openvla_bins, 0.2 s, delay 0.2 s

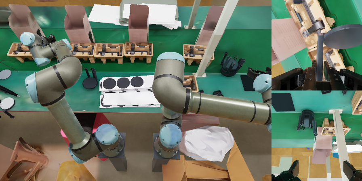R 624 -111 980, 3 -45 89, -100 0 3, 88. L -586 -327 1376, 7 -12 99, -46 88 14, 18. Camera 1217, -2 -52 -86

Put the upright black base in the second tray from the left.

128 128 128 128 128 128 255 121 106 146 129 160 109 0
